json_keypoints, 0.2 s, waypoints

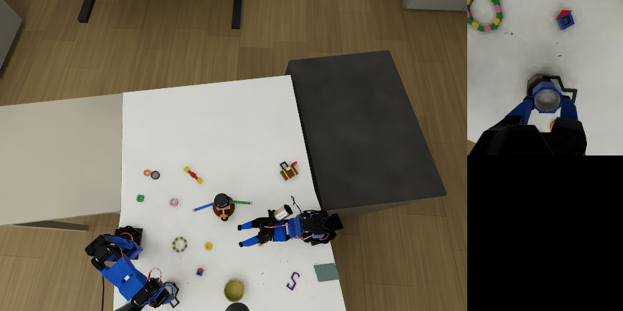R 1 -61 109, 3 100 2, 86 -2 -50, 46. L -144 180 68, -7 -6 -100, -75 -66 9, 35. Camera -25 -43 894, 33 -1 -94, -8 -100 -1
{"right": {"points": [-2.6, -180.9, 106.1, -27.6, -60.4, 125.2, 29.8, -61.5, 91.9]}, "left": {"points": [-135.5, 186.8, 187.3, -165.1, 161.9, 70.4, -123.7, 198.3, 65.2]}}

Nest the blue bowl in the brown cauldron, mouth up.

{"right": {"points": [-2.8, -180.7, 106.0, -28.2, -60.3, 125.4, 30.1, -61.4, 91.5]}, "left": {"points": [-143.0, 188.0, 183.8, -165.3, 170.7, 65.0, -130.2, 199.3, 62.8]}}
